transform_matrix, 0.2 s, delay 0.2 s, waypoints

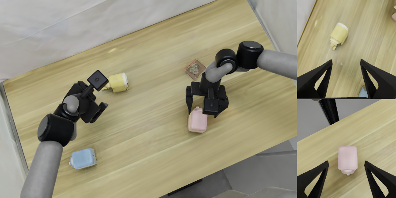R 278 -90 104, -56 32 -76, 51 86 -1, 79. L 439 198 137, 18 -47 -86, -93 -36 0, 63. Camera 197 131 945, 22 -9 -97, -39 -92 0
right matrix: -0.653 0.512 -0.559 0.278 0.396 0.859 0.324 -0.090 0.646 -0.010 -0.763 0.104; gripper: 0.079
left matrix: 0.314 -0.932 0.180 0.439 -0.805 -0.362 -0.470 0.198 0.503 0.002 -0.864 0.137; gripper: 0.063

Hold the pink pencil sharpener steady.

right matrix: -0.672 0.509 -0.538 0.285 0.391 0.861 0.326 -0.090 0.629 0.009 -0.777 0.099; gripper: 0.080
left matrix: 0.313 -0.931 0.185 0.441 -0.806 -0.364 -0.468 0.199 0.503 -0.003 -0.864 0.142; gripper: 0.064
